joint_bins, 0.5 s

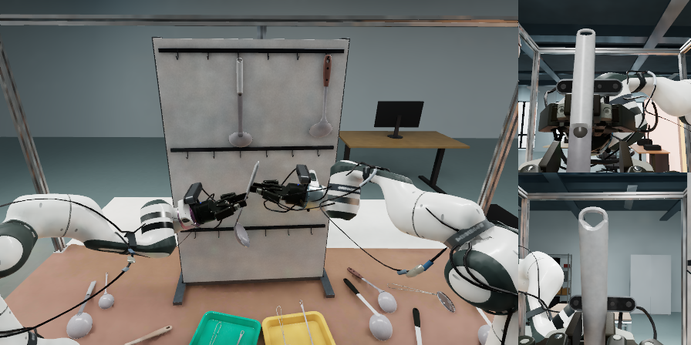R joints 61 3 -28 -105 112 116 -115, 478 29 639, -2 98 18, 100 2 0, 24. L joints -115 -22 80 -120 -107 117 133, 469 61 597, -1 -94 34, -100 1 -1, 51. Camera -394 -2 1057, 92 1 -38, 2 -100 0

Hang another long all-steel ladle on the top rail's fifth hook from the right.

128 128 128 128 128 128 128 1 126 128 130 128 128 127 129 148
